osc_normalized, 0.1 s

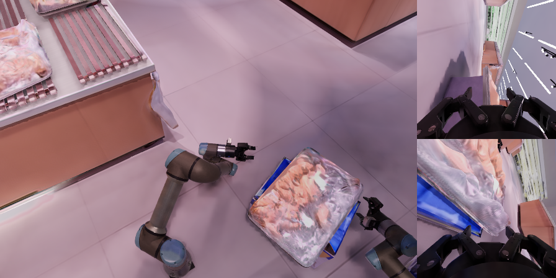R 893 -2 264, 32 75 -58, 48 40 78, 88. L 658 545 210, 80 -60 0, 3 5 100, 87. Camera -21 -76 1600, 30 50 -82, 85 -52 -1

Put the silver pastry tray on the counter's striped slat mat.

[0.007, 0.005, -0.009, 0.009, 0.005, -0.003, -1.00, 0.011, -0.009, 0.002, 0.000, 0.000, 0.000, -0.99]
